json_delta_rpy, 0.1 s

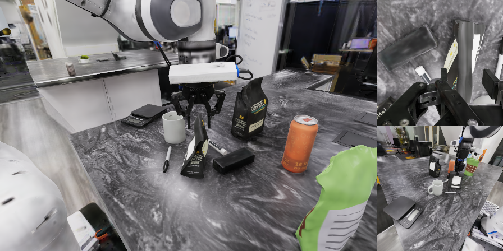R 404 -66 140, 2 0 -100, -65 76 -1, 49. Camera 27 -371 386, 66 60 -46, 66 -75 -3

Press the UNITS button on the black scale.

{"arm": {"position": {"x": 1.6, "y": 13.6, "z": 6.5}, "rotation": {"roll": -0.1, "pitch": -0.2, "yaw": -0.8}}}
